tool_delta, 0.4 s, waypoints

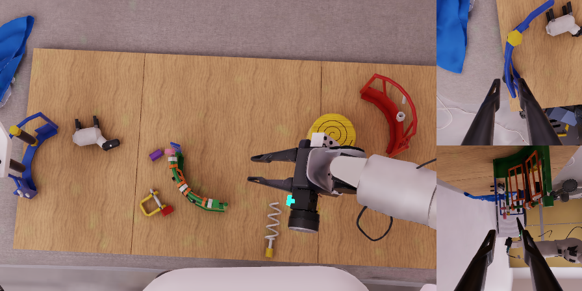R 58 895 122, -81 58 11, -19 -6 -98, 27. L -326 904 151, 5 96 26, 99 -1 -15, 20. Camera 1058, 0 98 18, 100 0 0

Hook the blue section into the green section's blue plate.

R500500500500500500501 L498498520501499499499
